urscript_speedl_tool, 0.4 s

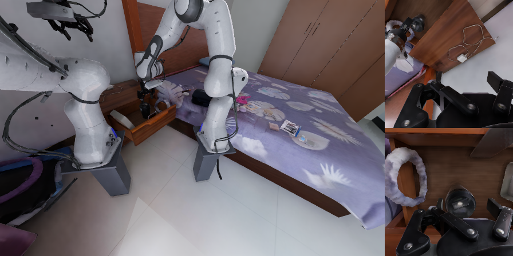R -299 525 887, 1 100 1, -53 1 -85, 89. L -547 141 753, -9 87 48, -97 2 -23, 88. Camera 538, 8 65 75, 99 -12 0

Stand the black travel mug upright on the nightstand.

speedl(in_tool([0.001, -0.001, 0.095, 0.00, 0.00, 0.00]), a=5) # right
rq_move(0) # right
speedl(in_tool([0.000, 0.000, 0.000, 0.00, 0.00, 0.00]), a=5) # left
rq_move(1) # left
